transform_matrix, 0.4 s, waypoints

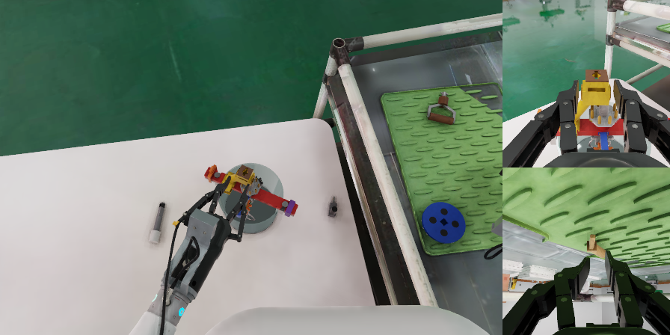R 590 -579 237, 63 -35 -69, 48 88 -1, 18. L 537 31 243, 90 -41 -17, -41 -91 0, 38. Camera 235 -3 1037, 40 1 -92, 2 -100 0
right matrix: -0.603 0.483 0.634 0.590 0.328 0.875 -0.355 -0.579 -0.727 -0.006 -0.687 0.237; gripper: 0.018
left matrix: 0.153 -0.414 0.897 0.537 -0.075 -0.910 -0.407 0.031 0.985 -0.005 -0.171 0.243; gripper: 0.038

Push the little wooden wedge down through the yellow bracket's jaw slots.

right matrix: -0.604 0.499 0.622 0.594 0.341 0.867 -0.364 -0.581 -0.721 -0.008 -0.693 0.228; gripper: 0.017
left matrix: 0.152 -0.413 0.898 0.537 -0.074 -0.910 -0.407 0.031 0.986 -0.005 -0.169 0.243; gripper: 0.039
